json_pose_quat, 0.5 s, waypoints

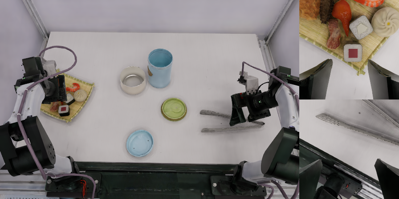R 215 -314 130, 17 40 -90, 36 -88 -32, 87. L 308 403 109, 50 10 -86, 18 -98 -1, 58. Camera -175 13 945, 50 2 -87, 2 -100 0
{"right": {"position": [0.215, -0.314, 0.130], "rotation": [0.188, -0.961, -0.164, -0.122], "gripper": 0.087}, "left": {"position": [0.308, 0.403, 0.109], "rotation": [0.028, -0.960, -0.085, -0.264], "gripper": 0.058}}

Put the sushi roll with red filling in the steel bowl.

{"left": {"position": [0.301, 0.397, 0.107], "rotation": [0.019, -0.961, -0.071, -0.265], "gripper": 0.057}}
